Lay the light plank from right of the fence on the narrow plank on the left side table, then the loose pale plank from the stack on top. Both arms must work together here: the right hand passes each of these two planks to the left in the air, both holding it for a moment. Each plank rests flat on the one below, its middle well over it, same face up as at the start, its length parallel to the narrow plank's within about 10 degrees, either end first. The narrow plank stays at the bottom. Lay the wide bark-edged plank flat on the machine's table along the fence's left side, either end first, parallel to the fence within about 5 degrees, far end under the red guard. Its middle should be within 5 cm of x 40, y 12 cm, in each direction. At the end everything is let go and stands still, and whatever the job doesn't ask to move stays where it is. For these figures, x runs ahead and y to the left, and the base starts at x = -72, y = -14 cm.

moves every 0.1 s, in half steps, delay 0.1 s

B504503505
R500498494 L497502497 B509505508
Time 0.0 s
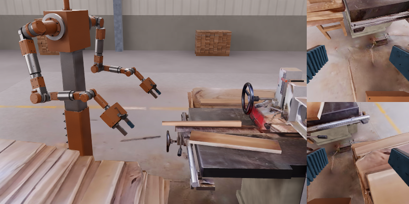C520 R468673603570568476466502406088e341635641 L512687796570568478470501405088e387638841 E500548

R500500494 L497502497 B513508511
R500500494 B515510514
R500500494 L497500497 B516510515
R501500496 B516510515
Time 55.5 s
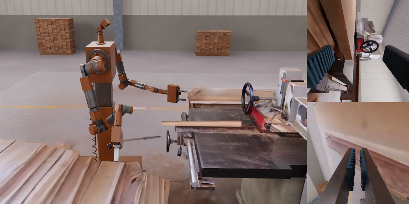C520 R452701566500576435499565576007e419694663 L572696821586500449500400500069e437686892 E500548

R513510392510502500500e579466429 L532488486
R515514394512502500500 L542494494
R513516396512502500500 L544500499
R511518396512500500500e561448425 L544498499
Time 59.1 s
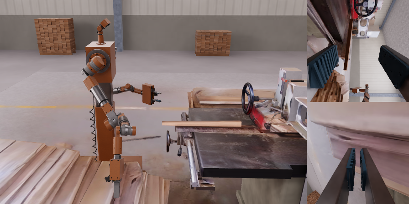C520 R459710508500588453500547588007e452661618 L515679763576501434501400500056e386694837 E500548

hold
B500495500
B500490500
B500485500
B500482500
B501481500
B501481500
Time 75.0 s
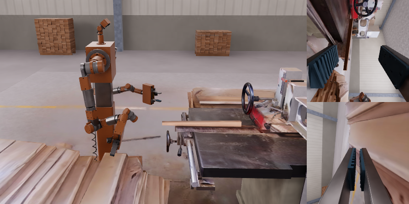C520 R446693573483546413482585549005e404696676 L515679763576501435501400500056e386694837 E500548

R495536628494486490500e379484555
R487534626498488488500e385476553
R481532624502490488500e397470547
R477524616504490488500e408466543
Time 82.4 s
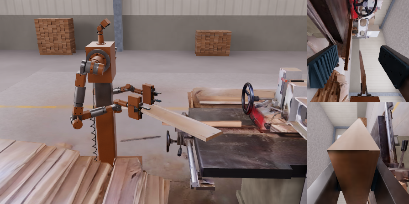C520 R496670672579500439500600500021e370691683 L515680764575500434500400500056e386695840 E500548

R555496593500474498490
R553502595500474500490
R549508595500474500490
R547510595500474498490
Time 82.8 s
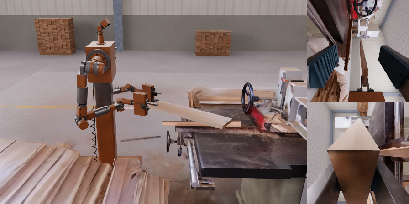C520 R507670690589500455500600500021e376693685 L515680764575500434500400500056e386695840 E500548

R545512596500476498490
R545512596500476500490
R545512596500476500490
R545512596500476498490
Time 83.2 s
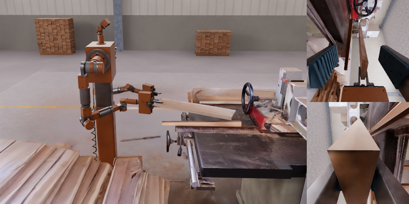C520 R517674711596500473500600501021e384695688 L515680764575500434500400500056e386695840 E500548

R541512588500476498490
R537510582500478498490
R525504556500486498490
R518500534500492500490
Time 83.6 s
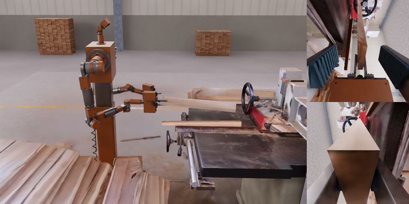C520 R526677730600499490501600500021e393697689 L515680764575500434500400500056e386695840 E500548

R508498516
hold
hold
hold
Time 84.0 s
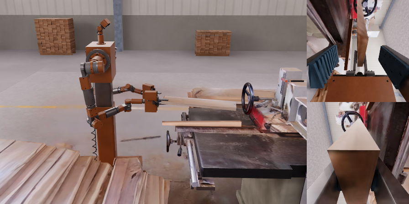C520 R528678735600500494500600501021e396697691 L515680764575500434500400500056e387695839 E500548

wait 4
L512496496498500500493
L524494490498500500493
L540490482
L550488475498500498500
L548490469
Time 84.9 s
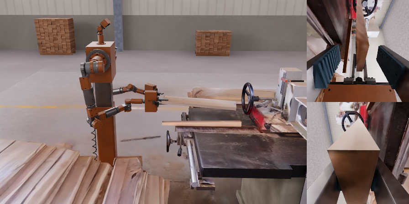C520 R528677735600499494501600501021e396697691 L521678761575500434500400501051e392695837 E500548

L544496467
L542496467
L540498466
L528498476500498498460
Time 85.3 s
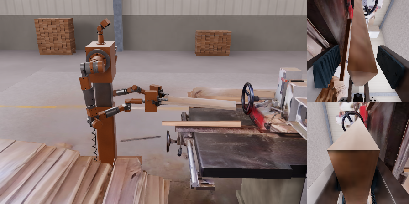C520 R528677735600499494501600501021e396697691 L530678754575499434500400501050e402695831 E500548

L516498488500498498460
L506502494500500500460
L502500498500500500471
L500500500500500500479
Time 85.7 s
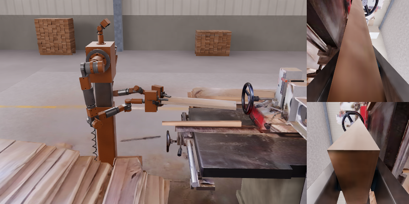C520 R528677735600499494501600499021e396697691 L533678751575498434500400502021e405694828 E500548

L500500500500500500479
L500500500502500498480
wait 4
R500502500500500500536
R500502500500500500536
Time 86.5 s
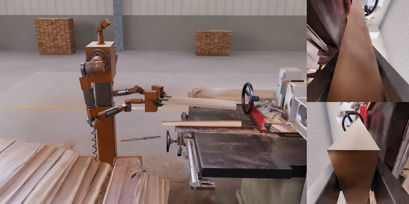C520 R528677735600499494501600501024e396697691 L533678751575498434500400503021e405694828 E500548

R500502500496500500529
R500502500496500500517
hold
hold
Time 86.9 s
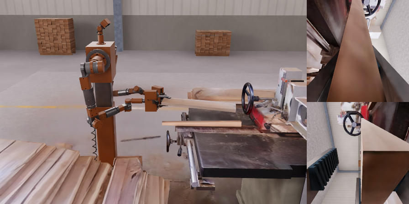C520 R528676735600498494502600501057e396697691 L533680751575500434501400501021e405694829 E500548

hold
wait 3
R494500496
R488500492
R466500474 L500500502
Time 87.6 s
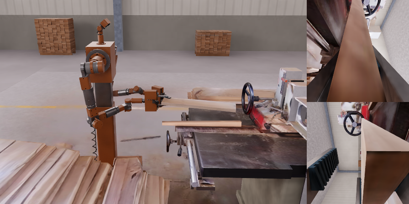C520 R527675735600498494502600501057e395697689 L533680751575500434501400501021e405694829 E500548

R445502457 L500500504
R431500439502504502500 L502498522
R423500427502510504500 L504498540500498500490
R437496415502522506500 L507494570500496500490
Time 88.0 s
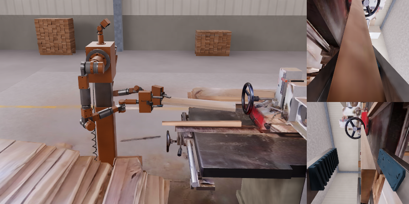C520 R515675725600498492502600501057e384695683 L533679754576500434501400501021e405695832 E500548

R451492407502530508500 L509490594500494500490
R457490405504534508500 L511490606500494500490
R461488406504534508500 L515490608500494500490
R459490408504534508500 L527496606500494500490
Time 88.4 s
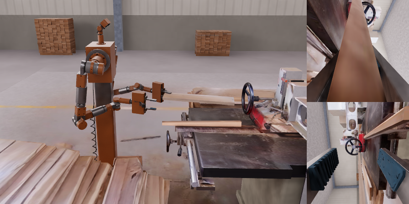C520 R504673704595504470496600503057e372692684 L536677774578500438501400502021e405697844 E500548

R459490408504536508500 L539498604500494498490
R459498412506536508500 L555502597502494498490
R459504414508534508500 L567504589502494500490
R459512416508534508500 L577508579
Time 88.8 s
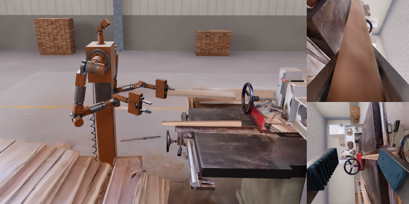C520 R496671686585510448492599507057e367689691 L543676794581499441500400502021e411698860 E500548

R459518420508536508500 L585510571502496500490
R459528424510534508500 L589510569502494500490e577474563
R457536425512534506500 L591510567
R459542430512534506500 L591510567504496500490
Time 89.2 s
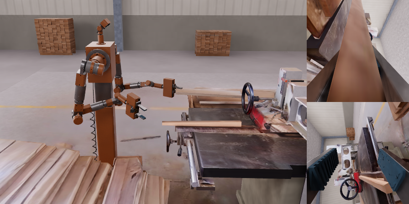C520 R486676666565520426489598517057e367687700 L563679810583499444501400503021e428692878 E500548

R459548434514532506500 L591512567504496500490e585446577
R459550436514532506500 L585514561502496498490
R459552435512534506500 L579518559504496500490
R457554433514534506500 L555538543
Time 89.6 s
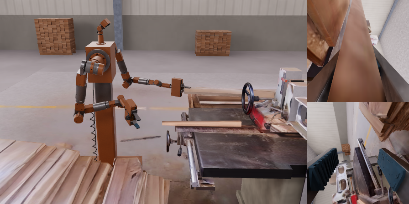C520 R476687651543531415490595530057e371687705 L582682824584500446501400503021e447680894 E500548

R459552436514532506500 L534554526
R459552436514534506500 L518558512e532476502
R459552433514534506500 L512554506504500502490e514498486
R461548440512532504500 L506540504
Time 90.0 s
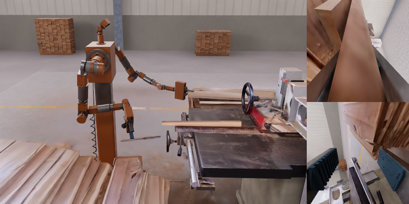C520 R467699637518542411494590542057e378689707 L589693829585501447502400501021e459668902 E500548

R463544442512530504500 L504530504
R475532458508522504500 L504526502
R486520474504512502500 L502522502
R492510488 L500514502e494510492
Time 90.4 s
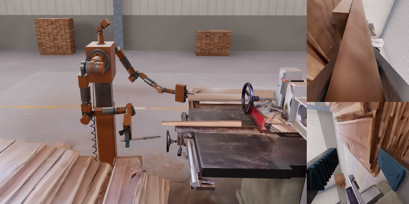C520 R460708626500550413500587550057e386691707 L590698829585500447500400500020e461668900 E500548

L500508504e492510494
L500506504
L500504504
L500504504
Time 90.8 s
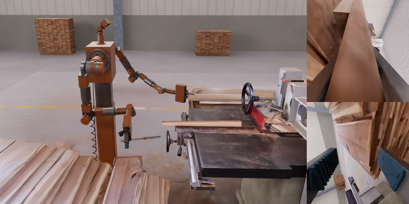C520 R459708625499550413501587550057e387691706 L590698829585500447500400500020e461669899 E500548

L502504504
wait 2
R500506498496500500500 L500500500498500502526
R502512496490500500500 L500498500498500504526
R502526494478500502500 L500498500498500502521
R500538490468500502500 L500498500498500500508
R500548488460500501500 L492502502
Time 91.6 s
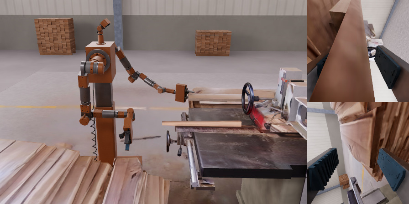C520 R460711625498542409501591542057e385691704 L590697829585500447500400501045e461669899 E500548

R502556488456500501500 L484502504e476518504
R502552488462500504500 L462502508e452528511
R502542488468500504500 L442502511
R502530476478500502494 L436500511
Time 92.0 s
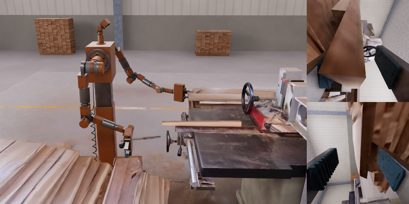C520 R459723622497509400500600509057e386694695 L585697830585499447500400501045e454673901 E500548

R500520462488500502494 L434506513
R501508452 L454494493500500502524
R501502446 L474482472500500500524
R499500444 L485468454498500500515
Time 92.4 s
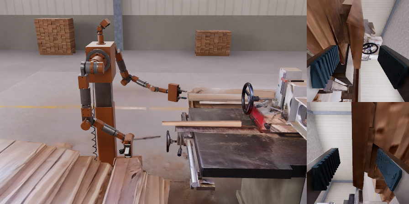C520 R460726614498501400499600501052e390695688 L573696830585501447501400500060e441679902 E500548

R497500446 L487460442
R499500462 L505468456
R500500476 L518480468
R500500488500500500460 L532490484
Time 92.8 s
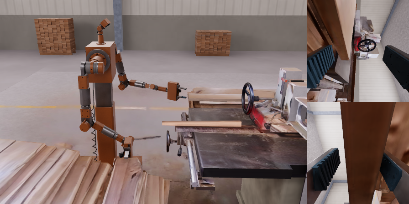C520 R460725605498500400500600500052e390696683 L572690821585500447501400501069e436687891 E500548

R498500498500500500460 L542496495
R500500500500500500460 L544500497
R500500500500500500471 L544498497
R500500500500500500482 L544498497
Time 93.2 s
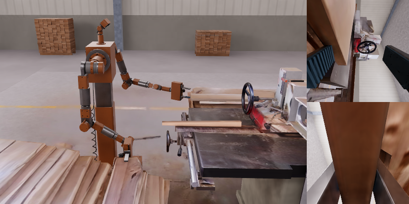C520 R460726604498501400501600501020e390696682 L581689818585500447501400501069e446683890 E500548

R500500500500500502482 L544498497
R500500500500500502482 L544498497
L544498497
L528496498
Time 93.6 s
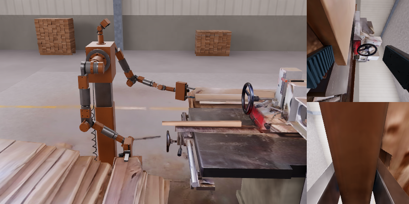C520 R460726604498501400501600501020e390696682 L590689818585500447501400502069e456676891 E500548

L512496498
L482492500
L454488501
L426480509
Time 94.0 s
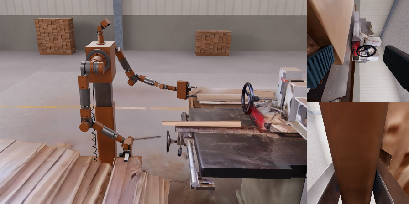C520 R460726604498501400500600501020e390696682 L591686819585500447500400501069e456676891 E500548

L404478511
L400482525
L400494533
L403492549
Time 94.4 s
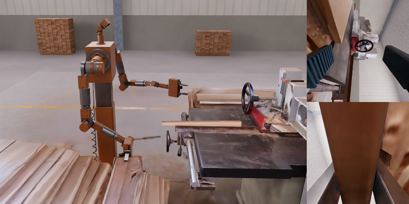C520 R460726604498501400500600501020e390696682 L574682820585500447500400501069e437687887 E500548

L409500559
L417504557
L425504553e423488553
L450502537e448490535
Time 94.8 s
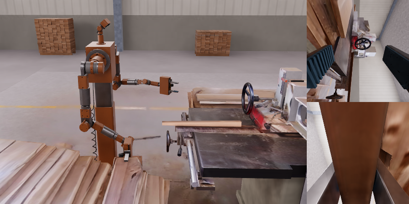C520 R460726604498501400500600501020e390696682 L555680832585500447500400501069e417689897 E500548

L468502522
L484500510
L496500502
hold
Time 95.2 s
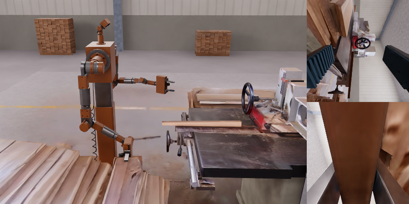C520 R460726604498501400500600501020e390696682 L547680838585500447501400501069e409687903 E500548

hold
R500488500
R500474500498500500490
R502454500
R502436502496500498490
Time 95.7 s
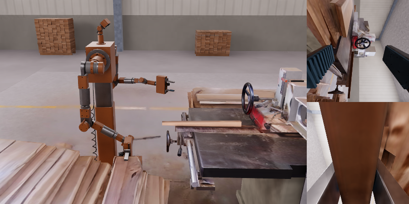C520 R460723604498501400498600502020e389696682 L547680838585500447501400501069e409687903 E500548

R512422504494496496490
R522418504496494498490
R534410512498490498490
R540404521500486496490
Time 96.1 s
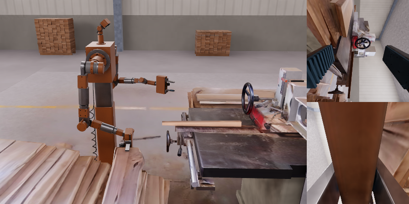C520 R463707604501499400498600499020e385695682 L547680838585500447501400501069e409687903 E500548

R543416547500478496490
R543432569500472498490
R541450585500468498490
R539460593500466496490
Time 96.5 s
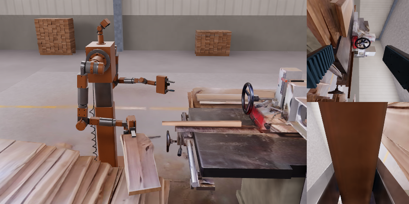C520 R473690616520500402498600499020e381694684 L547680838585500447501400501069e409687903 E500548

R539464597500464498490
R539464597500464498490
R539464597500466498490
R537464596500466498490
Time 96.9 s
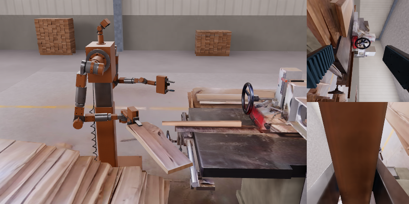C520 R482682637545500411499600499020e373692686 L547680838585500447501400501069e409687903 E500548

R537464596502464496490
R539464597502464498490
R539466597500466498490
R539468597500466496490
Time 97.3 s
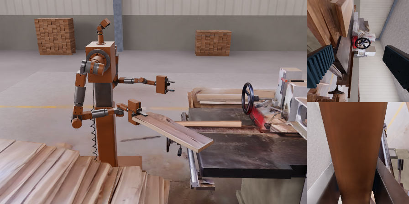C520 R491675658567500426499600499020e369690686 L547680838585500447501400501069e409687903 E500548

R543476599502464498490
R545482599502466498490
R547490597502466498490
R549496597502466498490
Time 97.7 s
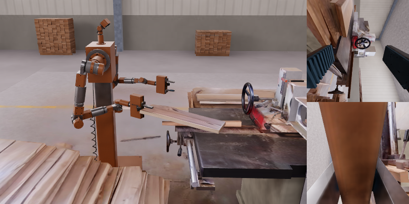C520 R501670679585500447500600499020e370691685 L547680838585500447501400501069e409687903 E500548

R549504595500466498490
R551510593502466498490
R553516591502468498490
R555518591502468498490
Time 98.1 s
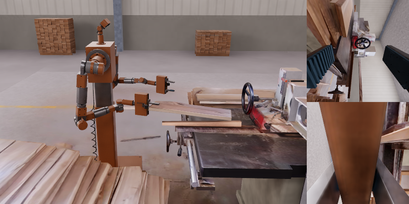C520 R512673701596500471500600500020e376693683 L547680838585500447501400501069e409687903 E500548

R555526585502470498490
R555534579502472498490
R551546551502482500490
R548556527500490500490
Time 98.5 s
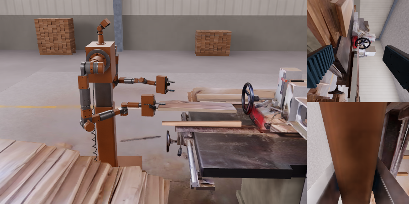C520 R523680719600500492500600500020e387696679 L547680838585500447501400501069e409687903 E500548

R544562509
R540566499
R534556496502498502490
R530544496
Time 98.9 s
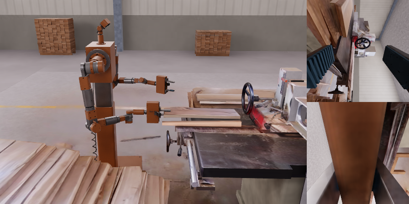C520 R532695721600500496500600499020e397698674 L547680838585500447501400501069e409687903 E500548

R524532496
R518526496
R518522496
R518522496
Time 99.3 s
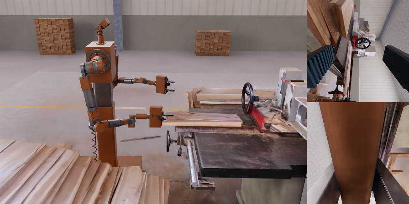C520 R537703720600501497499600499020e403698672 L547680838585500447501400501069e409687903 E500548

R518522498
R520522498
R518518498
R514514498
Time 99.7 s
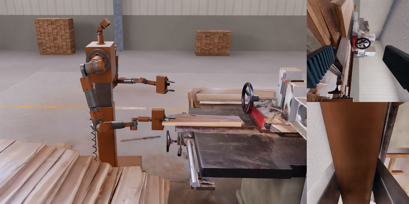C520 R541707720600500497500600500020e408698671 L547680838585500447501400501069e409687903 E500548

R508508500
hold
hold
hold
